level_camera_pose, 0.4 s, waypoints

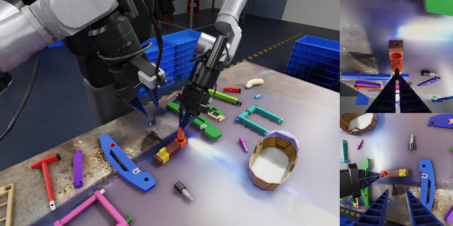R -50 323 445, 39 92 -2, -70 28 -65, 36. L 43 467 535, -34 87 -36, 74 1 -67, 8. Camera 550, 0 60 80, 100 0 0
R488581361539592498430528435036 L511617384466587464574501433008

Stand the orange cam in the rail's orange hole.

R487581361539592499430528434037 L511618384466587464574501432000
